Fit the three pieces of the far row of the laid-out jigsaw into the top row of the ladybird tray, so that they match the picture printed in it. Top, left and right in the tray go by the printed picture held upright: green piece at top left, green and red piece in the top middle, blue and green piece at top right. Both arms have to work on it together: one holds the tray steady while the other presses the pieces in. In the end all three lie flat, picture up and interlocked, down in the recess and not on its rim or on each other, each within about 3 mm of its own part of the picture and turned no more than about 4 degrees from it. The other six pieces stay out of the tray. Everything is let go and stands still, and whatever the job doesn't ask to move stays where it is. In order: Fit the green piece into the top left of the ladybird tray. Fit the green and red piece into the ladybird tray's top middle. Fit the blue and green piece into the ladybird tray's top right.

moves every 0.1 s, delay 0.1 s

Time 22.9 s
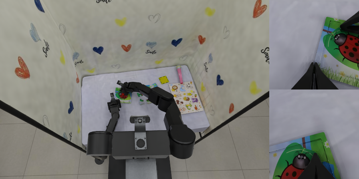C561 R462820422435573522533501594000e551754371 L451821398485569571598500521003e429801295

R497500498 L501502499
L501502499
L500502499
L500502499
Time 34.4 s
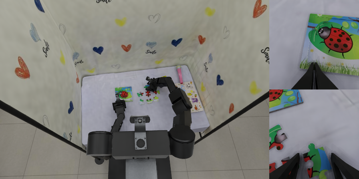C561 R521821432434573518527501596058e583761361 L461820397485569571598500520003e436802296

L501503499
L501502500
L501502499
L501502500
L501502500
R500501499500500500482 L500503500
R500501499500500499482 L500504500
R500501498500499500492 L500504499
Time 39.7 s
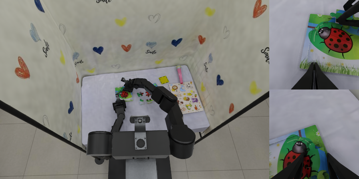C561 R469815424432572516525502597043e557756370 L461821397485568571598500521003e436803296

R494498500 L500505498
R497498501 L500505499
R495498500 L500505499
R494497500 L500505499
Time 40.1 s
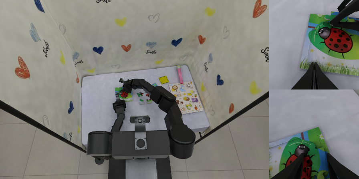C561 R467815424433573516525501597043e555755370 L461821397485568571598500521003e436803296

R495498500 L500505498
R494497499 L500505498
R495499498 L500505499
R498499499 L500505499
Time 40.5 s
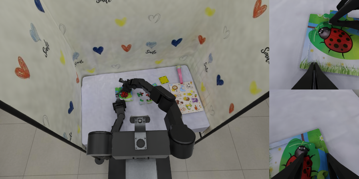C561 R466814424434573516524501597043e554755371 L461821397485568571598500521003e436803296

L500505498
L500505498
L500505499
L500505499
L500505498
R501505500500499500500 L500505498
R503508500500498500500 L500505498
R505511502 L500505498
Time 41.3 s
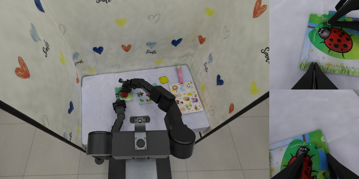C561 R466815423433572514522501597043e554754371 L461821397485568571598500521003e436803296

R505511502501499498500 L500505498
R505510501501498498500 L500505499
R504509501501498499500 L500505498
R505509503501498499500 L500505499
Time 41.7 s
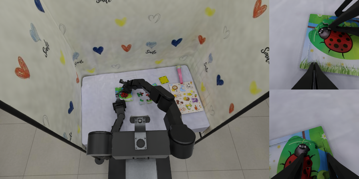C561 R467818423432572513520502598043e552754371 L461821397485568571598500521003e436803296

R504508502 L500505499
R503505503 L500505498
R502503501 L500505498
R501502500 L500505498
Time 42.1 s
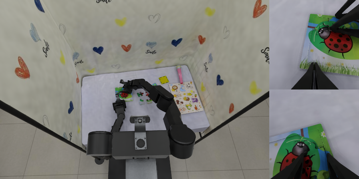C561 R467819424432572512519502598043e551753371 L461821397485568571598500521003e436803296

R501502500 L500505499
R501502500 L500505499
L500505499
L500505498
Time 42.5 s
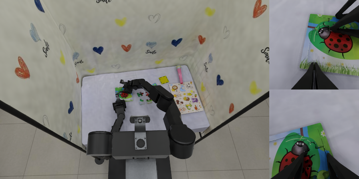C561 R468820424433573512519501598042e551753371 L461821397485568571598500521003e436803296

L500505499
R500500500500500499510 L500505498
R500500500500500500510 L500505498
R499499500500500500507 L500505499
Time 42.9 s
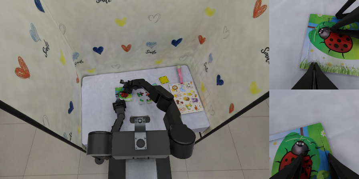C561 R468820424433573512519501598048e551753371 L461821397485568571598500521003e436803296

L500505499
L500505499
L500505498
R500496500 L500505498
R500492500 L500505499
R499491500 L500505499
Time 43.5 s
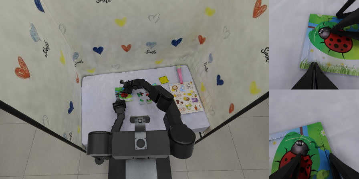C561 R468820423434574512519501598052e551753371 L461821397485568571598500521003e436803296

R500492502 L500505498
R502495503 L500505498
R503496503 L500505499
R503496503 L500505499
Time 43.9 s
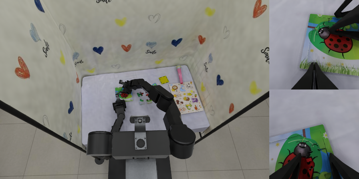C561 R467819423434574512517500598052e551753371 L461821397485568571598500521003e436803296

R502496503 L500505498
R503497502 L500505498
R503498502 L500505498
R504500502 L500505499
